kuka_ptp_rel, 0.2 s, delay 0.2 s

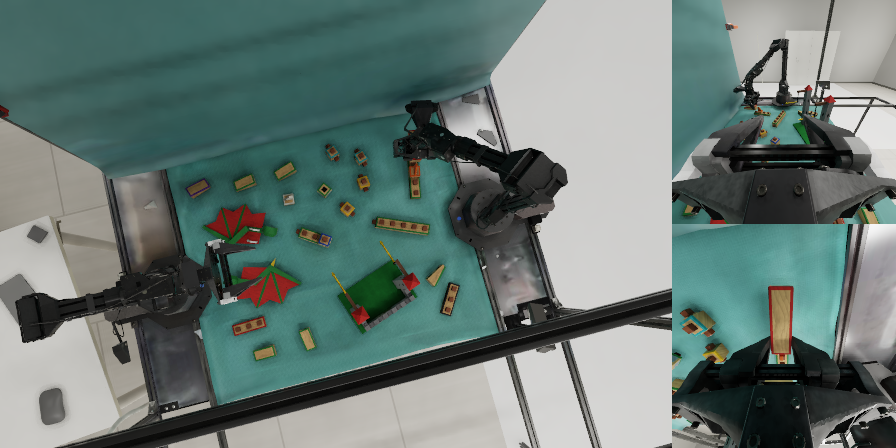R joints -54 -3 44 0 49 47, 216 -309 59, 0 0 -100, -20 -98 0, 31. L joints 0 -58 71 2 -14 -3, 0 189 306, 0 -100 2, -100 0 2, 66. Camera -94 22 1495, 12 -4 -99, -24 -97 1

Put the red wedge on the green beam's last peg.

R: PTP_REL {A1 1.00, A2 0.51, A3 1.31, A4 0.03, A5 -1.84, A6 1.02}
R: GRIP(0.0)
